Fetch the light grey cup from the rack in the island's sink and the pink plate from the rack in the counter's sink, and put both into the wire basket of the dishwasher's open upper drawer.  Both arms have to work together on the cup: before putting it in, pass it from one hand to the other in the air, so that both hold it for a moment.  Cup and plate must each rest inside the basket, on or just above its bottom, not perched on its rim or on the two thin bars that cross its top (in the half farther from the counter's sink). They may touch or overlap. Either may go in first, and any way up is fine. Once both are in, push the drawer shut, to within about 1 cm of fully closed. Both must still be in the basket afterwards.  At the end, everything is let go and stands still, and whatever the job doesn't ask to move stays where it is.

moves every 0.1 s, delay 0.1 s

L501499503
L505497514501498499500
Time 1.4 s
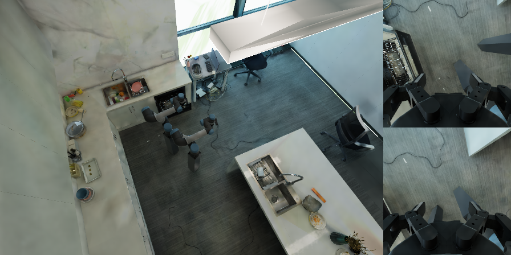C563 R563999538501600498514498401085 L467999619503600500515500401085

L511495530502496498500
L516492552504493496500
L519491578506491494500
L518491605508488493500
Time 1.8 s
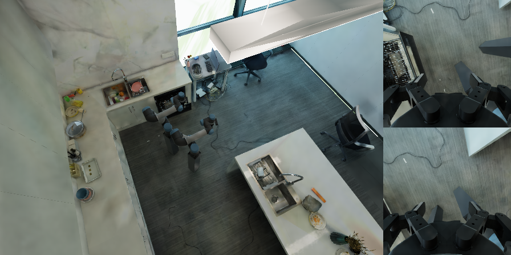C563 R563999538501600498514498401085 L470999627505600502519501402085

L511493633510485493500
L506496611508488494500
L493501632510486495500
L474507653512485495500
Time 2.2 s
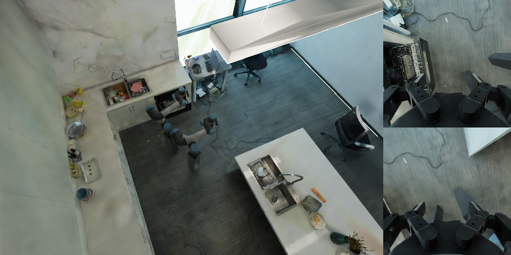C563 R563999538501600498514498401085 L473999651510599510528507404085

L474508626510487497500
L451515650512485497500
L457514612509489498500
L429522638511486499500
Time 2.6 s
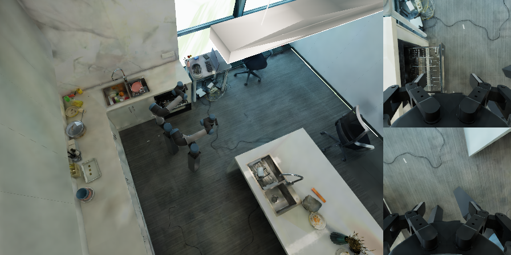C563 R563999538501600498514498401085 L467999684511597520539514409085

L441519605508489499500
L407529632511486500500
L423525600509489501500
L384537623512485502500
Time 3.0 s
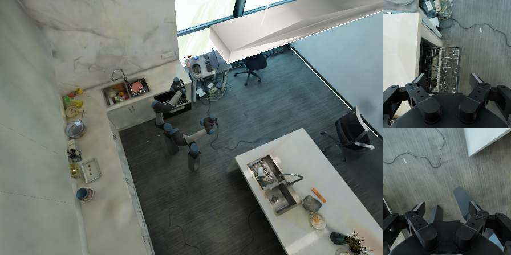C563 R563999538501600498514498401085 L451999713510595529549521415085

L405530593509488502500
L426524568506491502500
L389535582508488503500
L411529562506491503500
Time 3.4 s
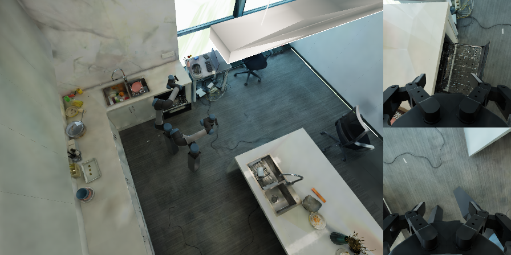C563 R563999538501600498514498401085 L429999736505593537557528422085

L359546581510487504500
L384538562508489504500
L410530545506492503500
L372543549507489505500
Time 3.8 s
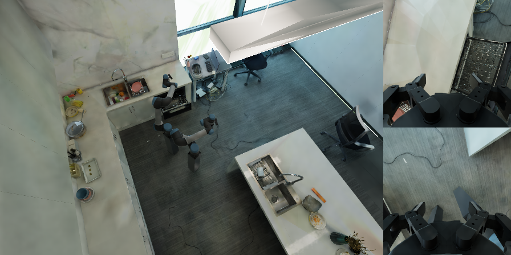C563 R563999538501600498514498401085 L402999753499590544563535430085

L398534535505491504500
L347552540508487506500
L376542529506490505500
L405533520504492504500
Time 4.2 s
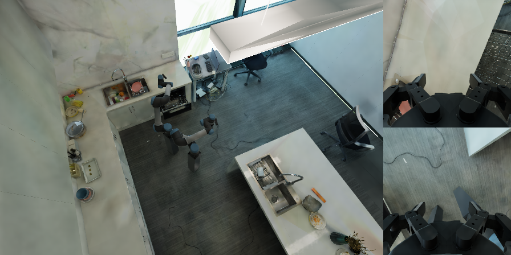C563 R563999538501600498514498401085 L370999764491587549567542439085

L373545515505490506500
L401536509504492505500
L359551504506489507500
L387541501504491506500
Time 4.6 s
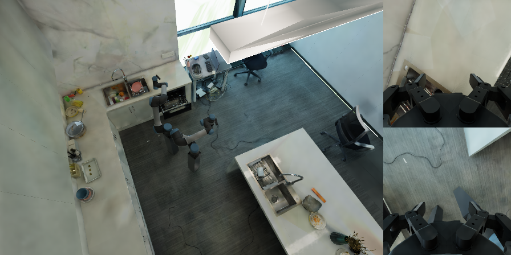C563 R563999538501600498514498401085 L347999767484584551569546445085

L361551492505489507500
L393540491503491505500
L378547482504490506500
L375549476503490507500
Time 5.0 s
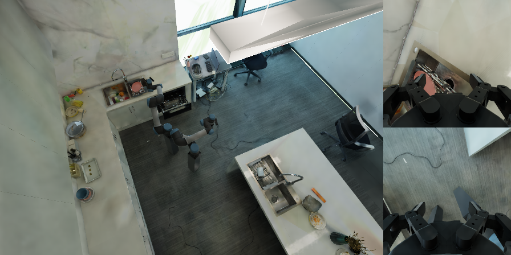C563 R563999538501600498514498401085 L315999766475581553571553453085

L401540478503492505500
L409537476502493505500
L431529480501494504500
L453521485501496503500
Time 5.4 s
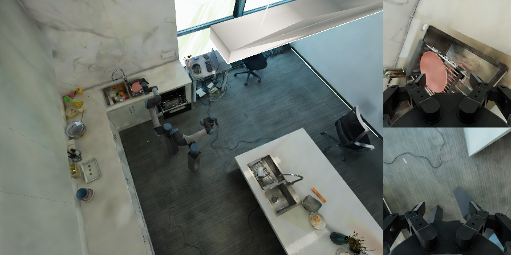C563 R563999538501600498514498401085 L293999761468578553572557459085

L470515490500497502500
L484510494
L492507496
L496505498
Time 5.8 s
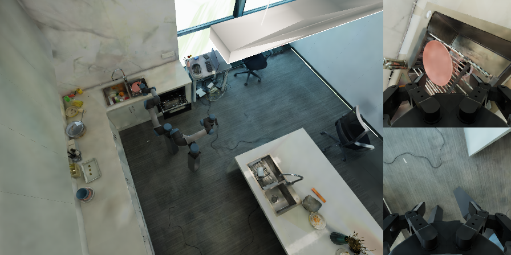C563 R563999538501600498514498401085 L284999758465577553572558462085

L497504498
L498503499
L499502499
hold
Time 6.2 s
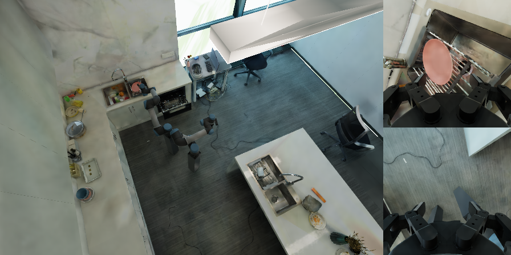C563 R563999538501600498514498401085 L283999758465578552572558462085

hold
hold
hold
L499505502500500500472
L498511505501500500472
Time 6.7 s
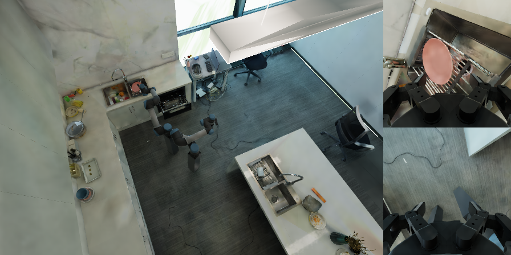C563 R563999538501600498514498401085 L283999758465578552572558462085

L496516507501500500472
L495519509
L494520510501500500486
L494521510
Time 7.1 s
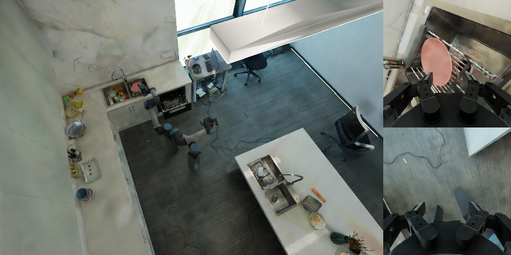C563 R563999538501600498514498401085 L282999759465577553572558462057

L494521510
L495519510
L495519510501500500472
L495520510502500500472
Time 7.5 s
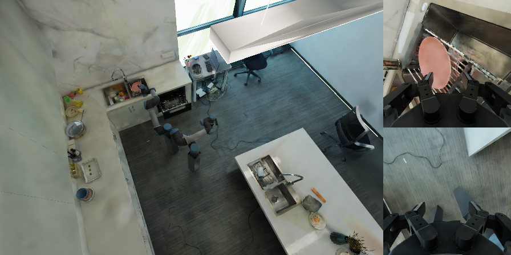C563 R563999538501600498514498401085 L281999762465577553572559462057

L494520510502500500472
L494521510
L494521510501500500486
L494520510
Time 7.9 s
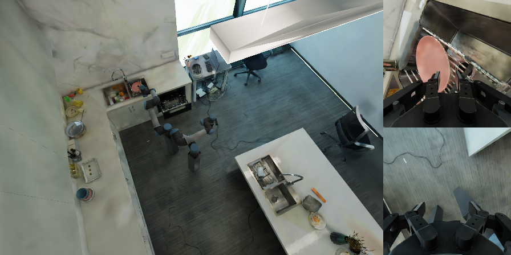C563 R563999538501600498514498401085 L279999764465577554572559463030

L495518509
L495517509501500501500
L496515508
L496514508
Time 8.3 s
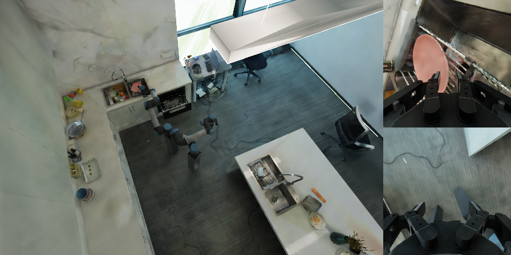C563 R563999538501600498514498401085 L278999766465576554572559463030

L496512507
L496510507
L496509507
L496508506
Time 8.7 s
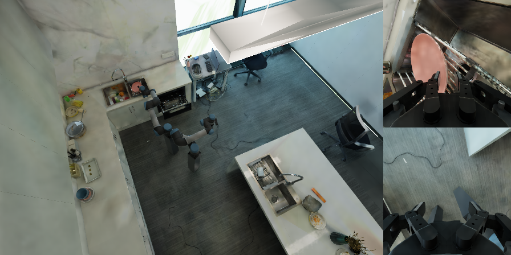C563 R563999538501600498514498401085 L277999768464576554571560463030

L496507506
L497506505
L497506505
L498505504
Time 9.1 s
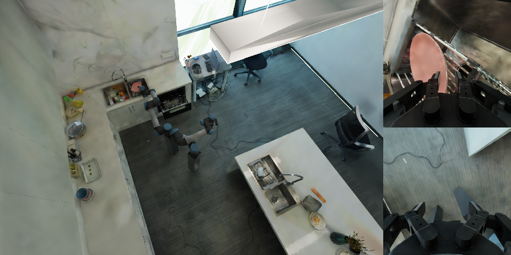C563 R563999538501600498514498401085 L276999769464576554571560463030

L498505504
L498504503
L498504503
L498503503
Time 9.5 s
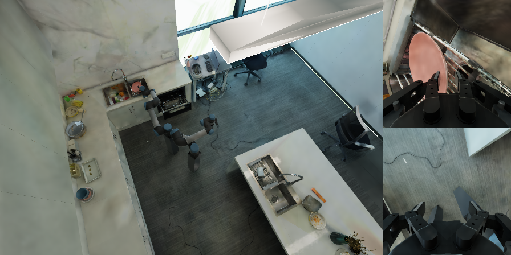C563 R563999538501600498514498401085 L276999770464576554571560463030

L498503503
L499503503
L499503503
L499504502
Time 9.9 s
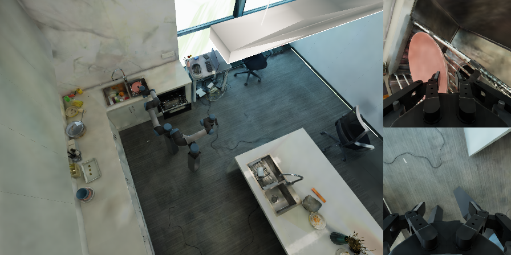C563 R563999538501600498514498401085 L275999770464576554571560463030

L499504502
L499504502
L499504503
L499504503
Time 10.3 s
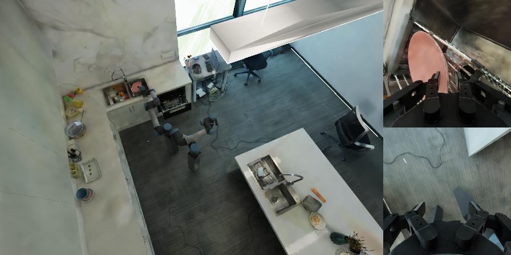C563 R563999538501600498514498401085 L275999771464576554571560463030

L499503502500500499470
L500502502500500499470
L500502501500500499470
hold
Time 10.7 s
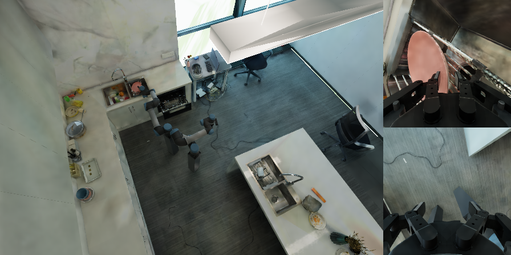C563 R563999538501600498514498401085 L274999771464576554571560463023

L500501501500500500483
L501501500500500500492
L501502500500501500492
L501502500500501500492
L502502500
L502502500
L502502500
L502502500
L502502500
L502502500
L502502500
L502502500
L502502500
L502502500
L502502500
L502496499
L503490498
L504484498
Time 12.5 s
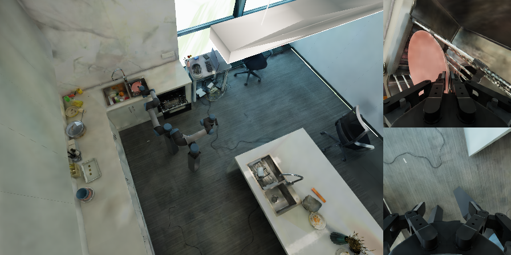C563 R563999538501600498514498401085 L274999771464576555571560463008

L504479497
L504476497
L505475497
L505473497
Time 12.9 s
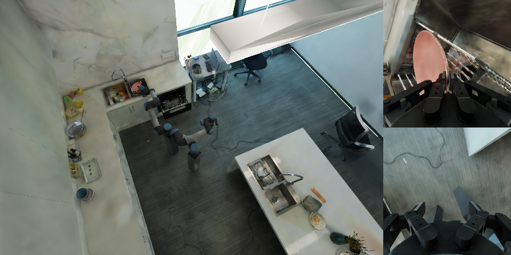C563 R563999538501600498514498401085 L274999770465576554571560463007

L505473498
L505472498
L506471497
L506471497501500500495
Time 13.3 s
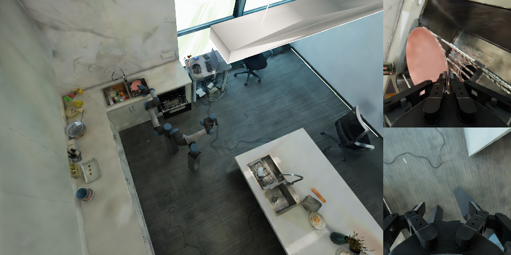C563 R563999538501600498514498401085 L275999769465576554571559463005

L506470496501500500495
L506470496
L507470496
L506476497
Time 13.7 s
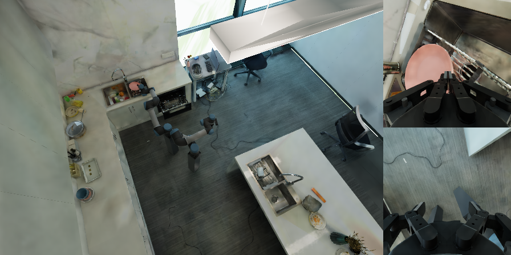C563 R563999538501600498514498401085 L276999768465576554571559463001

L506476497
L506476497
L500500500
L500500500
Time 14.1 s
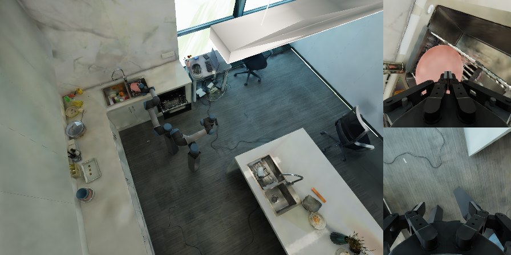C563 R563999538501600498514498401085 L277999767465576554572559463001

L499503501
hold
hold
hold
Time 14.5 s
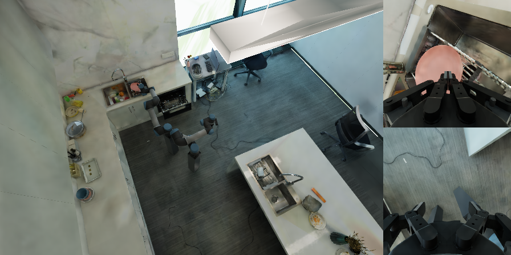C563 R563999538501600498514498401085 L277999767465576555572559463001

hold
L500499500500501501499
L498500498499503502499
L495501496497507504499
L491503493495512506499
L487504490494517509499
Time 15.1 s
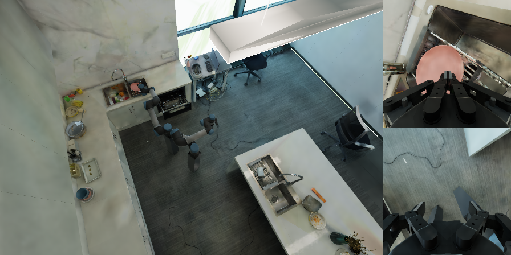C563 R563999538501600498514498401085 L276999767465576555569561460001

L484506487492522511499
L481507485491526513499
L479507483491530515499
L478508482491532517499
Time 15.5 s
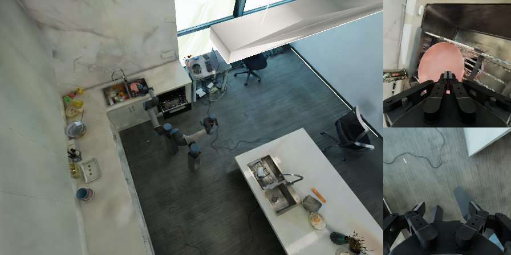C563 R563999538501600498514498401085 L273999764468576556556563447001

L477508481491534518499
L477507480491534519499
L477507480492534519499
L478506480493533519499
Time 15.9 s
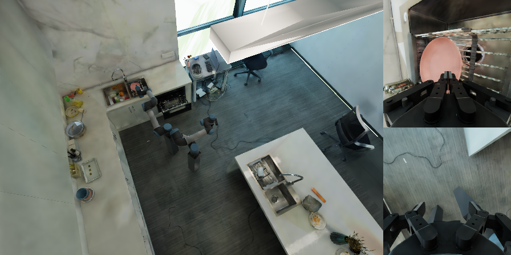C563 R563999538501600498514498401085 L268999760473576558530564430001

L479506481494531518499
L481505482495528517499
L483504484496525515499
L487503487497520512499
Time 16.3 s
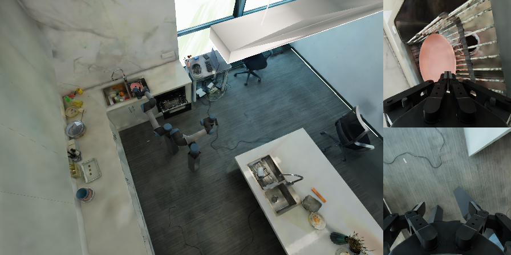C563 R563999538501600498514498401085 L263999755477576561500563422001

L490503490497515509499
L494503494498509506499
L497502496499505503499
L498502498
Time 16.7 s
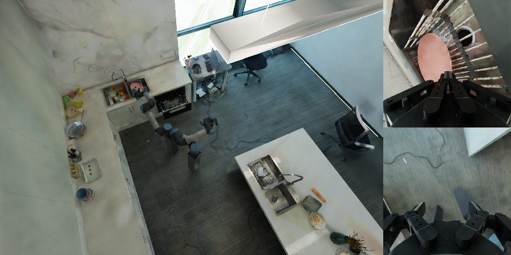C563 R563999538501600498514498401085 L260999753479575562483560422001

hold
hold
hold
hold
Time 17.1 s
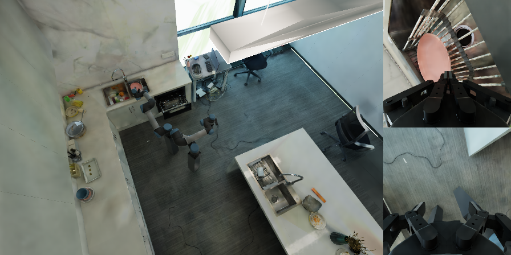C563 R563999538501600498514498401085 L260999752479575562482560422001

hold
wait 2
L499505503500499499515
L498510505499499499515
L497515507499498498515
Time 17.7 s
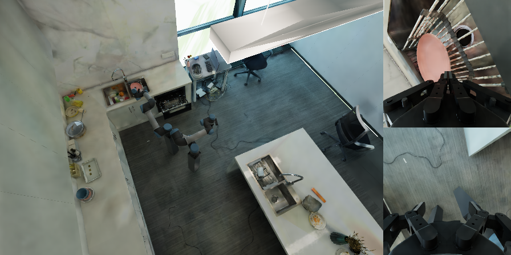C563 R563999538501600498514498401085 L260999753479575562482560422001

L497513506499498499515
L497515507499498498520
L497515507499498498516
L497516508499498498516
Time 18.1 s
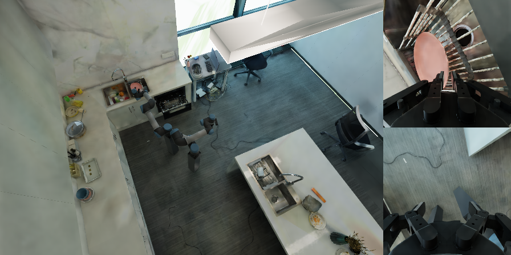C563 R563999538501600498514498401085 L258999754479576561485559421016

L498516508499498498516
L499512507
L499511507
L499509507
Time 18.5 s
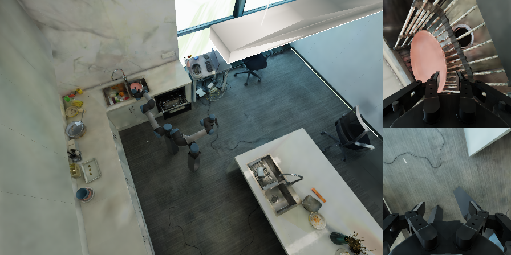C563 R563999538501600498514498401085 L257999755479577560487559420033

L499509508
L499509508
L500508508
L500508508
